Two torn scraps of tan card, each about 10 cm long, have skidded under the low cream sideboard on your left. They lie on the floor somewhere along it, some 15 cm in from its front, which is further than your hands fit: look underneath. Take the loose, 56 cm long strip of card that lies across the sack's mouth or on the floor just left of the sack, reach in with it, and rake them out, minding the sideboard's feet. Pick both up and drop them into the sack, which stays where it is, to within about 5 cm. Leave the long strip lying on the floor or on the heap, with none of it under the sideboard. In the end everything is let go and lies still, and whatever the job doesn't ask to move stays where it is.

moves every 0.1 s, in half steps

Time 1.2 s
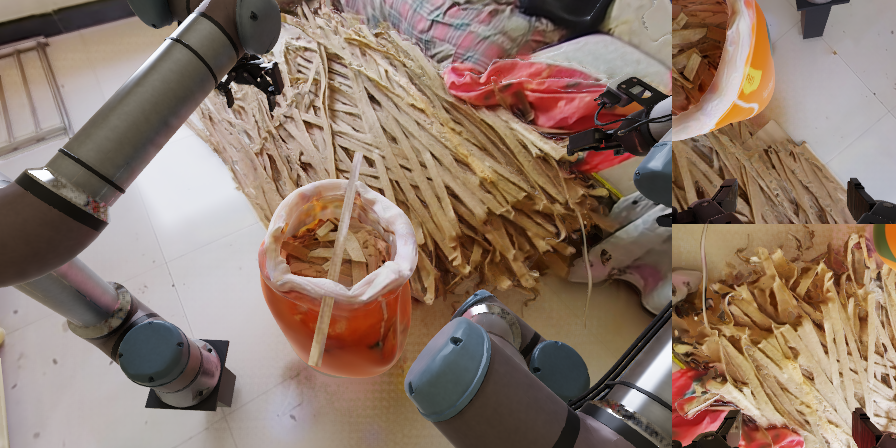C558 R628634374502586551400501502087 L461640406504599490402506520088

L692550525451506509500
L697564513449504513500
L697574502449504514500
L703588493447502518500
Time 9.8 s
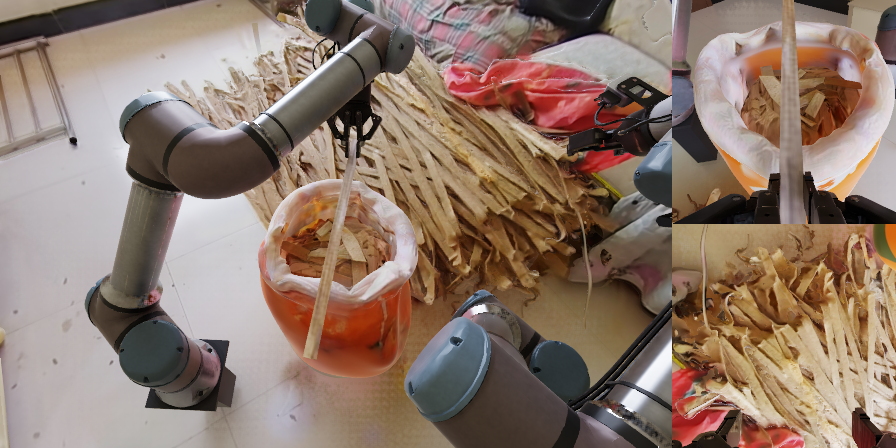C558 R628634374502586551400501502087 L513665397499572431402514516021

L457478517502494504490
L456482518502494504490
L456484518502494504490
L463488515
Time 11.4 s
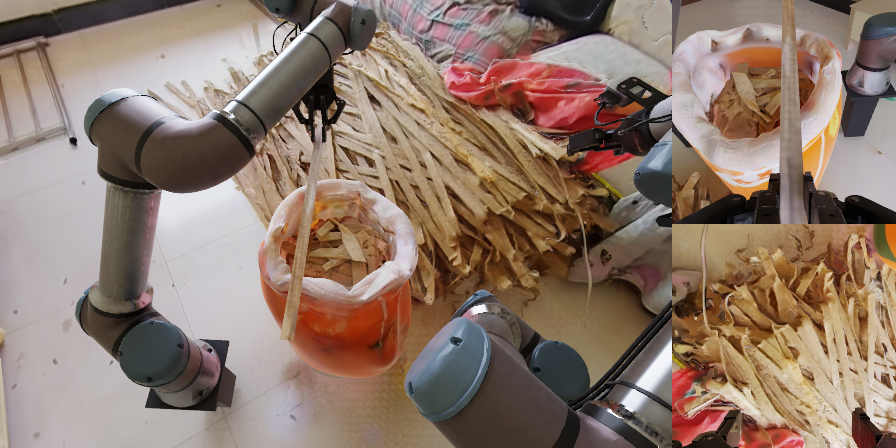C558 R628634374502586551400501502087 L492661405502574433401509508021

L453496517501496502490
L453496517503496501490
L453496517503494501490
L455498516503494503490
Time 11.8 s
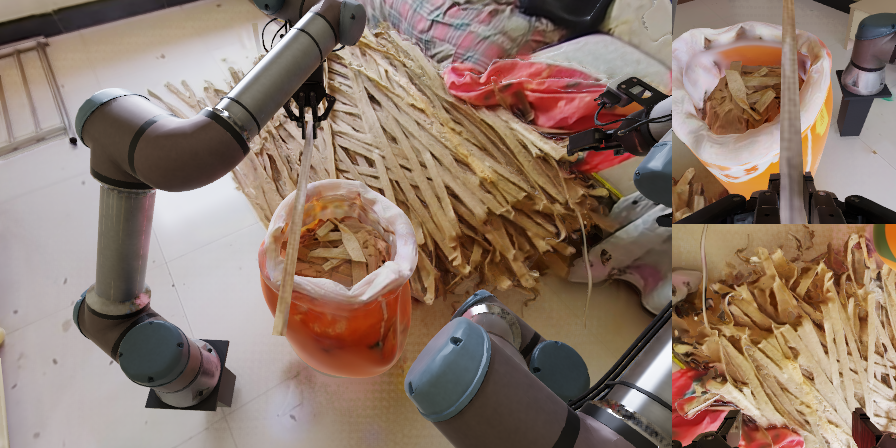C558 R628634374502586551400501502087 L487660408502574433401509506021

L456498518502494504490
L456498518502494504490
L456496518502494504490
L455496516
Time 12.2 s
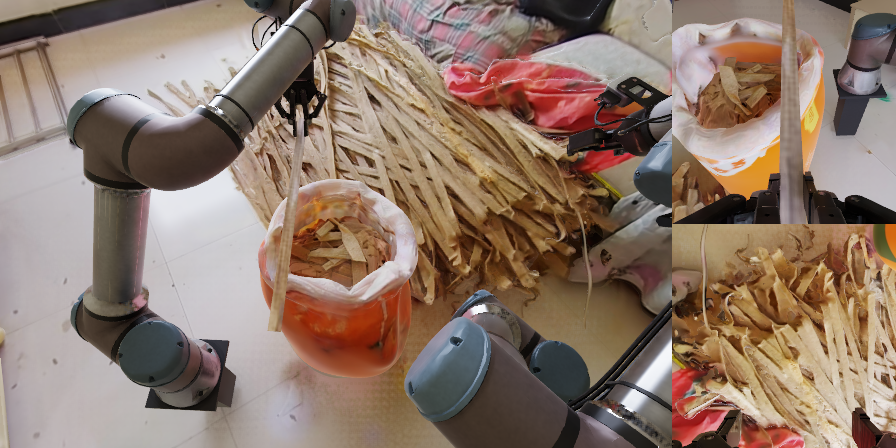C558 R628634374502586551400501502087 L481660410503575434400507504021

L453494517
L453494517503496501490
L454494519503494501490
L456494518503494501490
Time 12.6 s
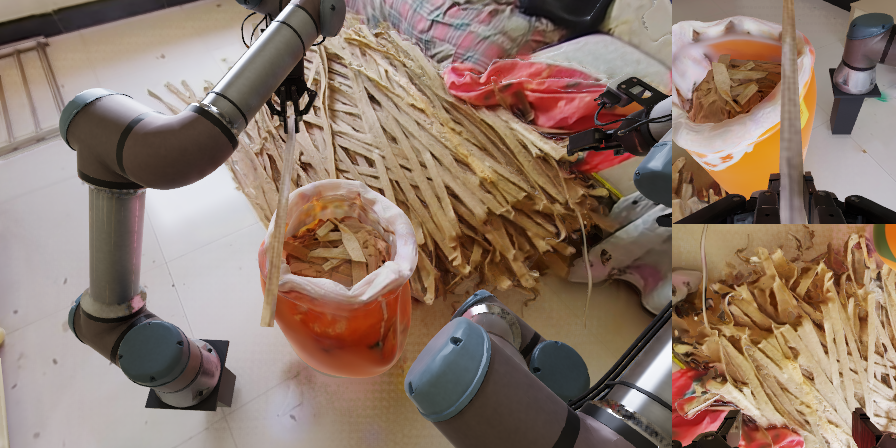C558 R628634374502586551400501502087 L476660412504575434400506502021

L456496518501494502490
L456496518502494504490
L456496518502494504490
L456496518502494504490
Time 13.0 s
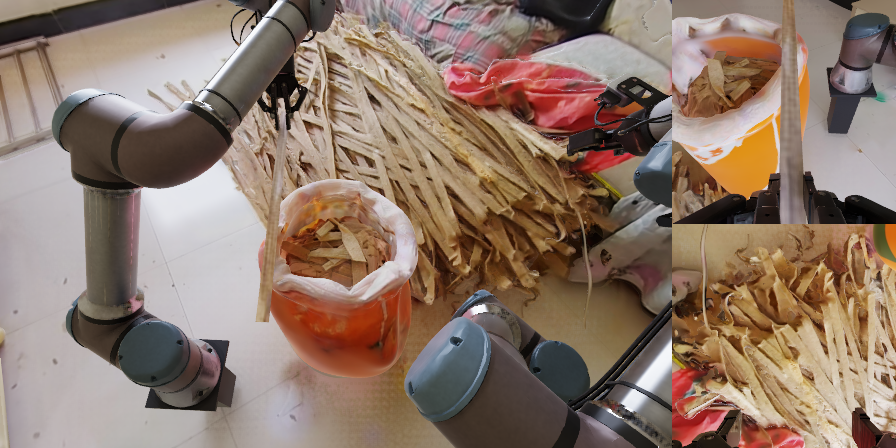C558 R628634374502586551400501502087 L470659414505576435400505499021

L454496519502494504490
L454498519
L454498519
L456498518501496502490
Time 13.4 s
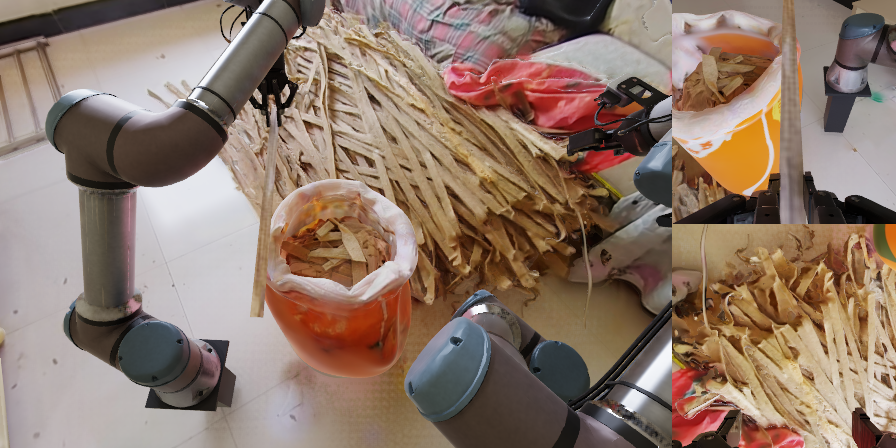C558 R628634374502586551400501502087 L465659416505576436400504497021

L456500518501496502490
L456500518501494502490
L456500518502494504490
L456498518502494504490
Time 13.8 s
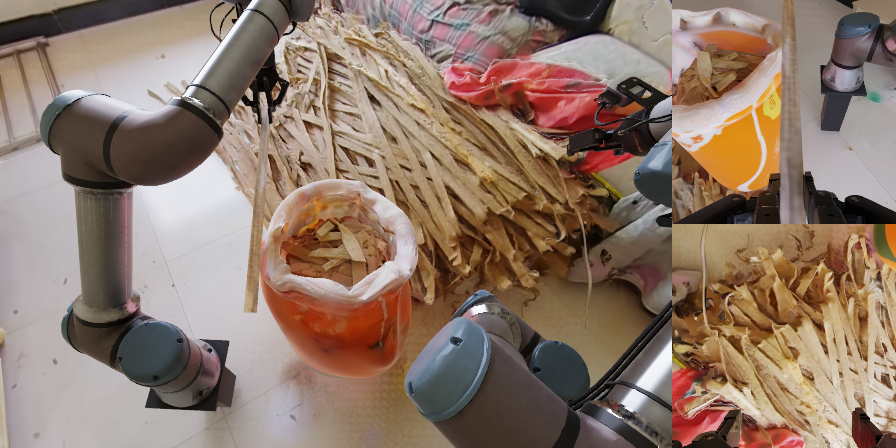C558 R628634374502586551400501502087 L459658418506577436400504495021

L456498518502494504490
L454498519502494504490
L454500519
L456500518501496502490
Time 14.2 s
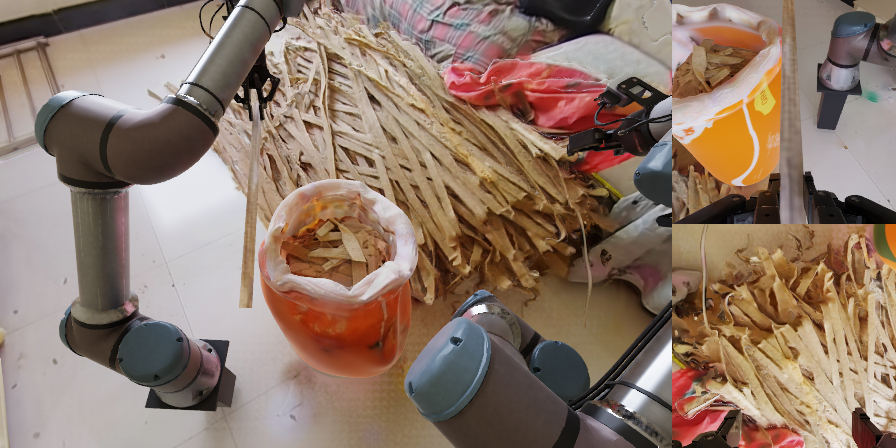C558 R628634374502586551400501502087 L454658420506577437400502493021

L457500517501496502490
L462500517
L465500516501496502490
L469500514
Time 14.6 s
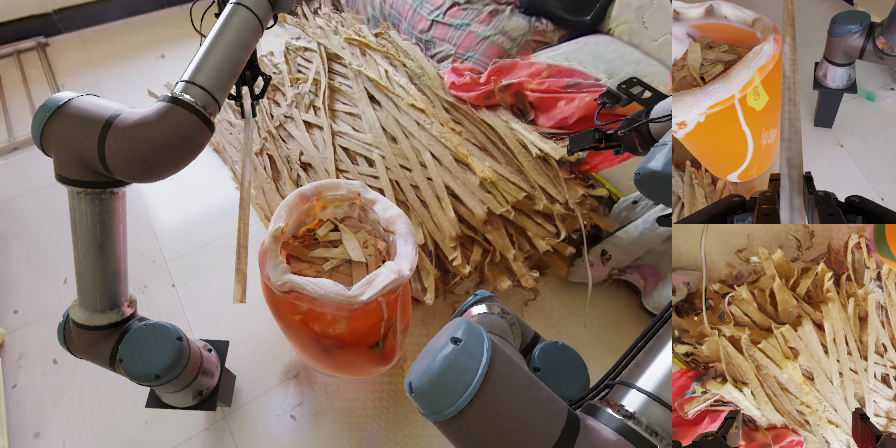C558 R628634374502586551400501502087 L449658422507578438400502491021

L471500513501496502490
L475500512
L476500511
L478500510501498502490
